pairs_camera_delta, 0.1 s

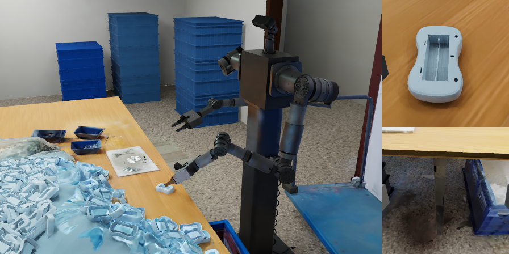R -93 4 2341, -86 48 -16, -36 -35 86, 80. L -86 240 1710, -69 48 54, 44 -32 84, 80. Camera 867, 0 -94 -34

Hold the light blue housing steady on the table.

R: position x=+0 y=+2 z=+1 rotation rx=-0.1 ry=+0.0 rz=-0.1 | L: position x=-3 y=+16 z=+2 rotation rx=+2.9 ry=-0.3 rz=+6.7
